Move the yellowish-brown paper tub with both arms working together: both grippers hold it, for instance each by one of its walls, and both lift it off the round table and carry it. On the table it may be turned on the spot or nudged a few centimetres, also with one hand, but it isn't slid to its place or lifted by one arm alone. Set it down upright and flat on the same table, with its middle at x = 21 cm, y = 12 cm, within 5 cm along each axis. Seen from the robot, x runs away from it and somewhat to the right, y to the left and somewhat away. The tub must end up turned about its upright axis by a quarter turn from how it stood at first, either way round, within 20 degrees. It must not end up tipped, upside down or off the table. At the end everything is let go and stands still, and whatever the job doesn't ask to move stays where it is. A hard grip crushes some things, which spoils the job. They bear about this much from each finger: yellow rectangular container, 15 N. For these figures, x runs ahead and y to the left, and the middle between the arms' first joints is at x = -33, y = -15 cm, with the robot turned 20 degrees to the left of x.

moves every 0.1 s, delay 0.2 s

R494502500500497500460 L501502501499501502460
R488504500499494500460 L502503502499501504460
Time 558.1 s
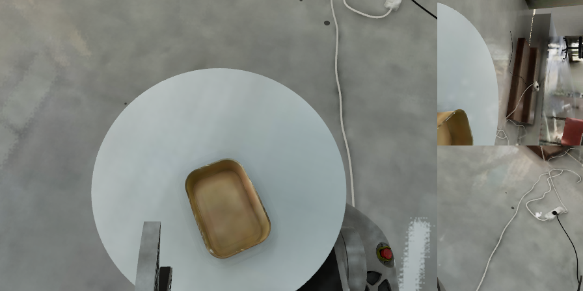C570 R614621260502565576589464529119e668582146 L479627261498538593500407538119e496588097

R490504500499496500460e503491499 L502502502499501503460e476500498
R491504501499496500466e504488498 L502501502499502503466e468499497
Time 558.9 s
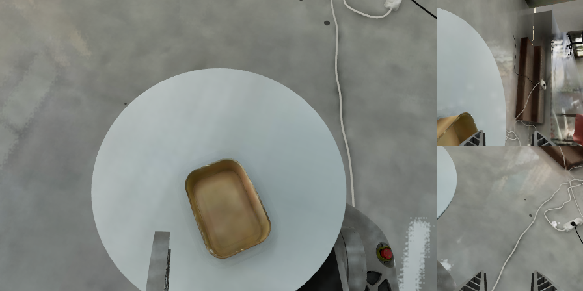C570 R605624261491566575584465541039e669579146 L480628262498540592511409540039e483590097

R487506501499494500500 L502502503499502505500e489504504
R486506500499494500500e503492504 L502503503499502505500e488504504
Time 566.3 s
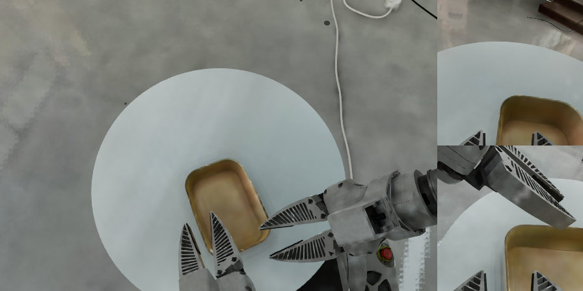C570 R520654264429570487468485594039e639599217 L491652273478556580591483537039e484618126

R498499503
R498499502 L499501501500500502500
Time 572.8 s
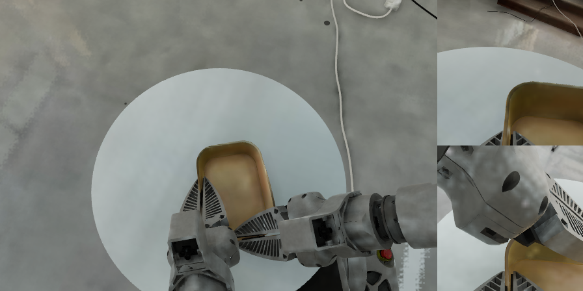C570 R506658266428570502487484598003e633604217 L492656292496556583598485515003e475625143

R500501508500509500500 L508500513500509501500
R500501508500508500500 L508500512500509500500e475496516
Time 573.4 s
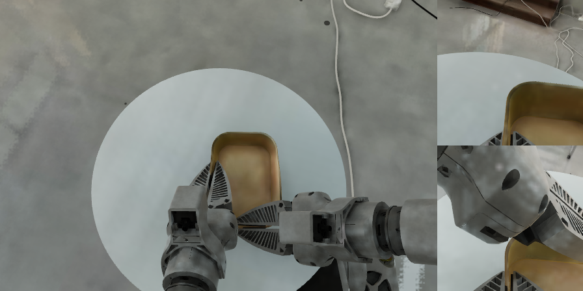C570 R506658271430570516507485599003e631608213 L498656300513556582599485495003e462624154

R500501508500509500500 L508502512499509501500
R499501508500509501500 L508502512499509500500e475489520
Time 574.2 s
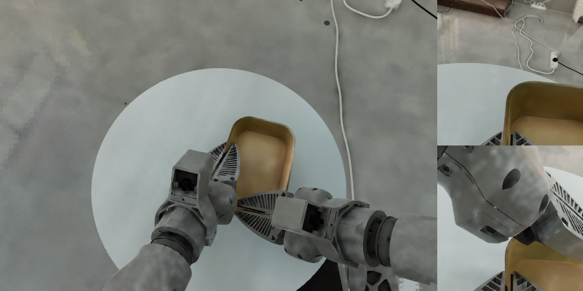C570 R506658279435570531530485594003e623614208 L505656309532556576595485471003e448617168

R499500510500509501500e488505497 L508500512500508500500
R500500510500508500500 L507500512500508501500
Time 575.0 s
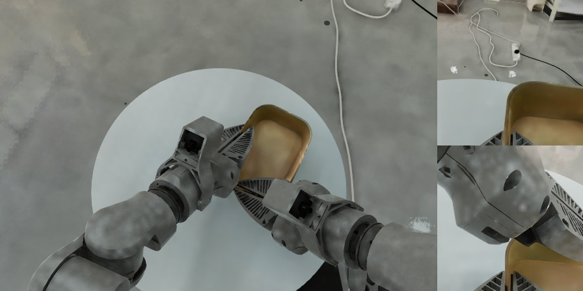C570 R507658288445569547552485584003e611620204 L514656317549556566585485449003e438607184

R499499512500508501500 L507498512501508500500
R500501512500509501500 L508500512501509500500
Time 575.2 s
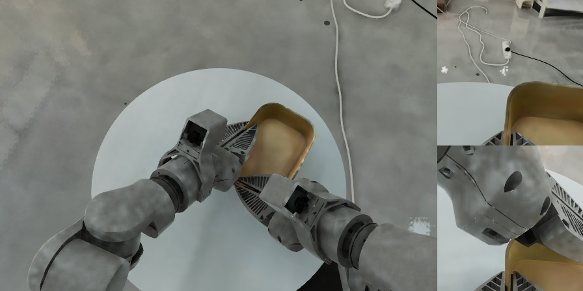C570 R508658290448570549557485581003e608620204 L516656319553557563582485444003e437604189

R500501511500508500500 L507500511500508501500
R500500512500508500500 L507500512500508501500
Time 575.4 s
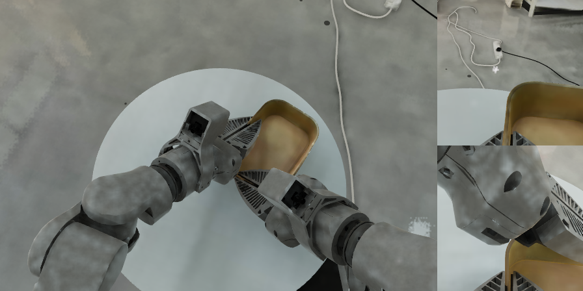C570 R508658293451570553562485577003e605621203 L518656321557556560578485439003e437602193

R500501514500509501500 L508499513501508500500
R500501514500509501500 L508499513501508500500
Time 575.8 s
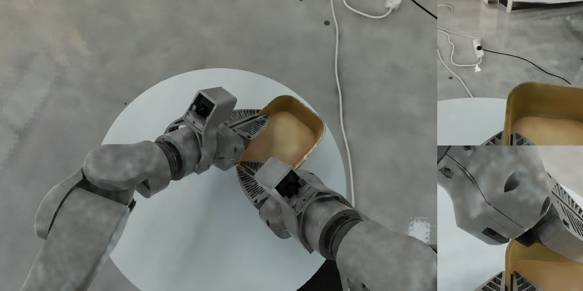C570 R509659299459570559571485568003e598621202 L523657325564556552569485430003e438597203

R501504513500509501500e490498501 L508502512501508500500
R501505513500509500500e494497504 L508502512501508500500
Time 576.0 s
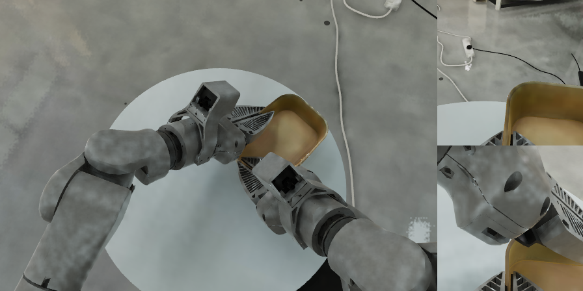C570 R509660301462570561575485564003e595621201 L525658327568557547564485425003e439595208

R502507514500508500500 L508505511501508500500
R501505511501506500500 L506503511501506500500
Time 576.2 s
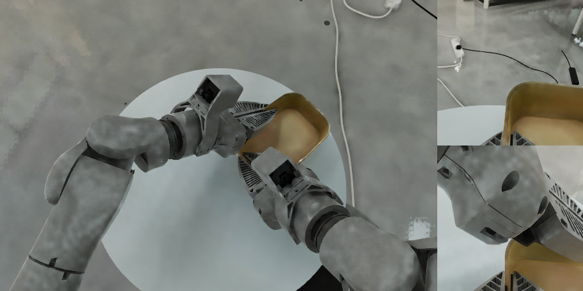C570 R510661303465570562578486560003e594621201 L526659328570557544561485422003e441593211

R501507509501506500500 L506505509501504500500
R501511508500506500500 L506510507500505501500
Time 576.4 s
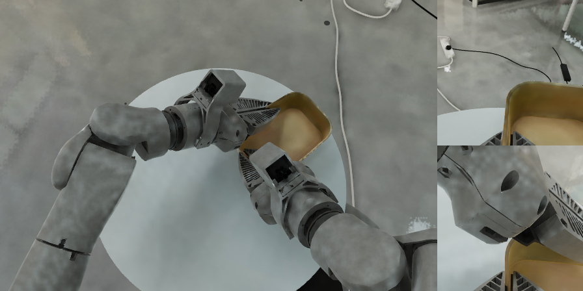C570 R510662306469570564582485556003e592621202 L528660330573556540556485418003e444592216

R500511506500504500500e499499501 L505510505500504501500
R500507504e503499503 L502505505
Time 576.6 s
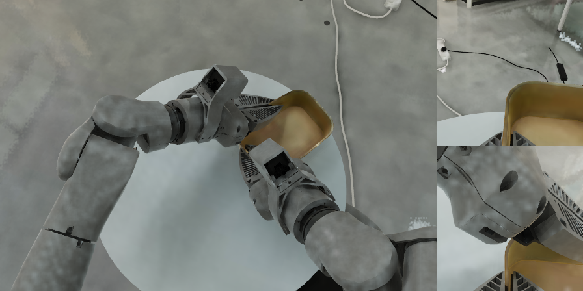C570 R511663307471570565583485553003e591621201 L529661331573556538554485417003e445591219

R500506501 L501505502
R499509499 L500509500
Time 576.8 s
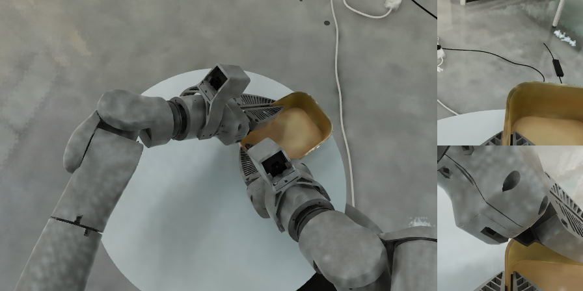C570 R511665309472569567585485551003e591621201 L530663332574557536552485416003e447590221

R498512499 L500511500
R499510499 L500510500
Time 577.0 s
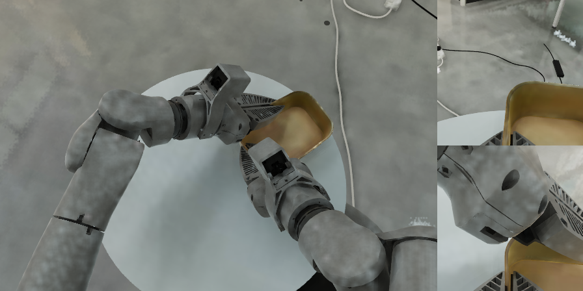C570 R511666309472569567585485550003e592621202 L530664332574556536552486416003e448591222

R499508498 L500508500
R499505498500500500533 L500505500500501500533
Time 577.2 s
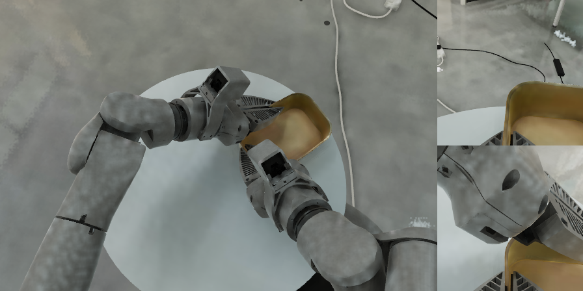C570 R511668309472569567585485550003e592621201 L530665332574556536552486416003e448591222

R498503499500501500533 L500504500500501500533
R499502500500501500518 L500503499500500500518
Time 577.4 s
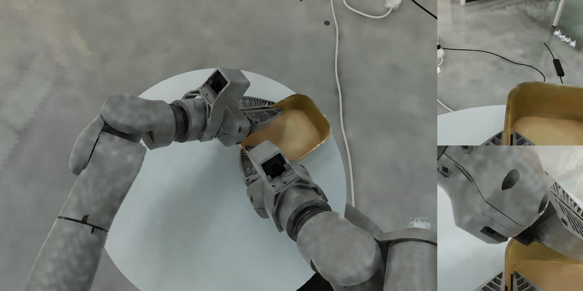C570 R511669309472569566585485551017e593621201 L530666332574556536552486416017e449591222

Re503499503 L499503498
Re504499503 L499504498
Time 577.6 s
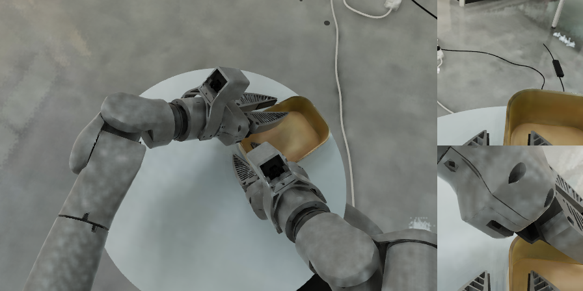C570 R511669308472570566585486551034e593621201 L531666333575556536552486416034e449591223

R502500503 L498505498
R501500501 L498504498
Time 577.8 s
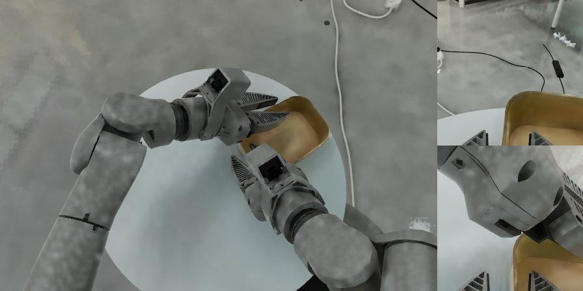C570 R510669308472570566585486551034e593621201 L531666333575555536552486415034e449591223

R502486497 L495490497
R503473494 L492476496
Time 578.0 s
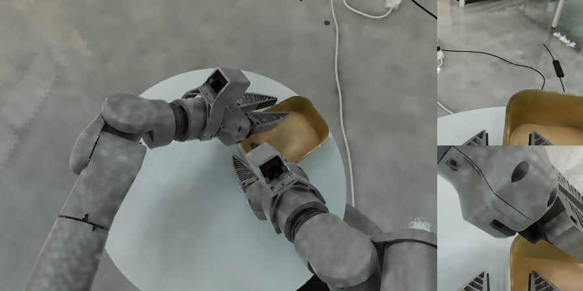C570 R511670308473570566585486550034e593621201 L531666333575556536552486416034e449591222

R503462487 L486462493
R504457481 L481456490
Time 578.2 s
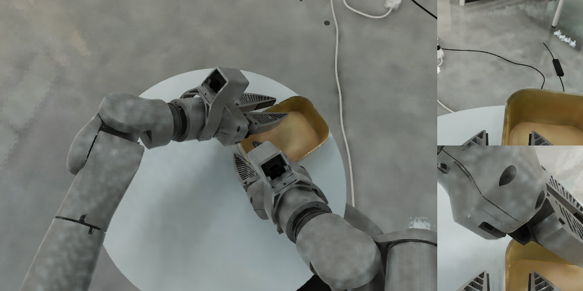C570 R512666308473569567585485550034e592621201 L529664332574556536552486416034e447590221

R500473486 L487474492
R498491494 L495493496
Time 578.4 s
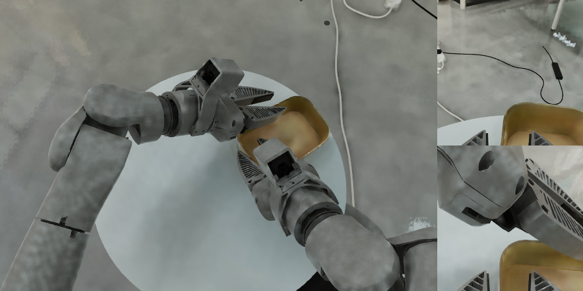C570 R513656305474570567586485549034e589620201 L526653330575556537552486416034e443588219

R500500498 L500501497
L501500499
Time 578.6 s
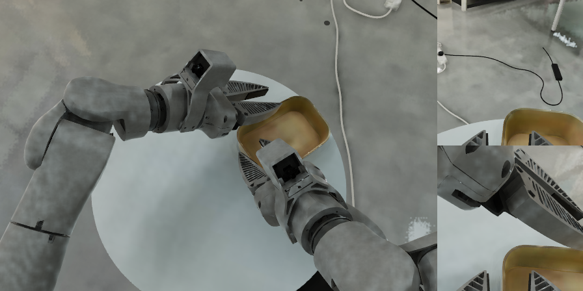C570 R513653304473569567585485550034e587620201 L524651330574556537552486416034e441587218

L502499499
L502499499
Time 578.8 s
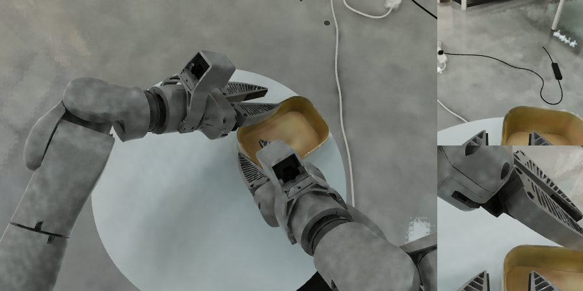C570 R513653304473569567585485550034e587620201 L524651330574556537552486416034e441587218

hold
hold
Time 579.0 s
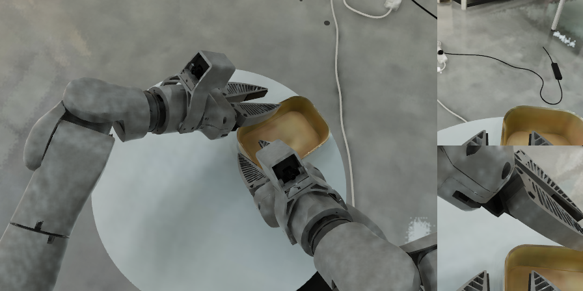C570 R513653303473569567585485550034e588620201 L524651330574556537552486416034e441587218

hold
hold
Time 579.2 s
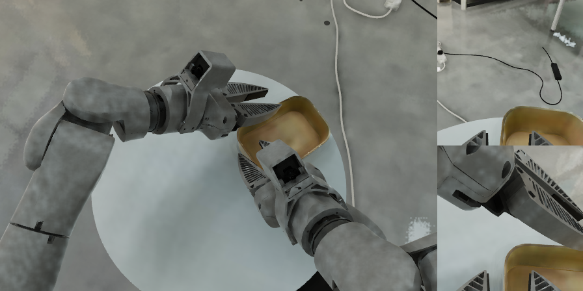C570 R513653303473570567585486550034e588620201 L524651330574556537552486416034e441587218

hold
hold
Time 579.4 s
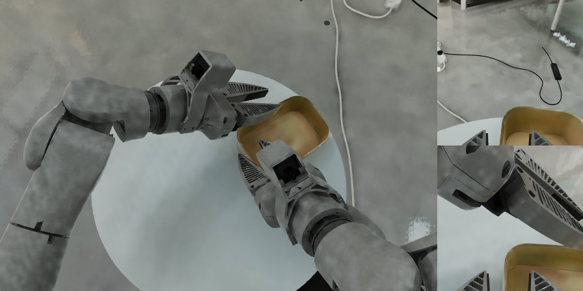C570 R513653303473570566585486550034e588620201 L524651330574556536552486416034e441587218

hold
hold
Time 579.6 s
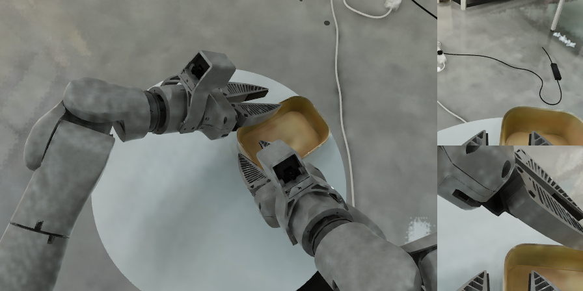C570 R513653303473570566585486550034e588620201 L524651330574556536552486416034e441587218

hold
hold
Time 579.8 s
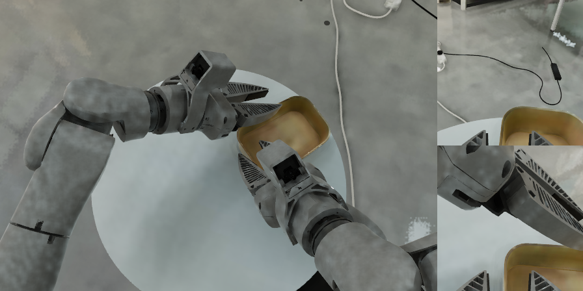C570 R513653303473570566585486550034e588620201 L524651330574556536552486416034e441587218

hold
hold
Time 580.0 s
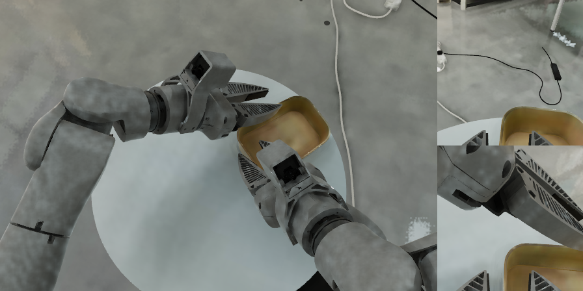C570 R513653303473570566585486550034e588620201 L524651330574556536552486416034e441587218

hold
hold
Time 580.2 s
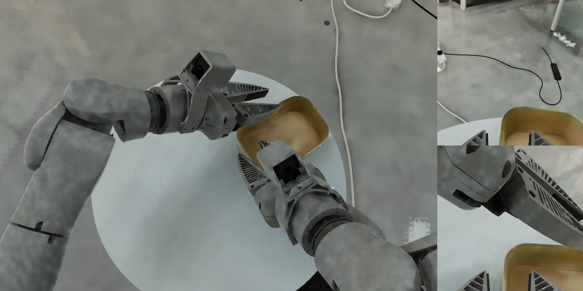C570 R513653303473570566585486550034e588620201 L524651330574556536552486416034e441587218

done
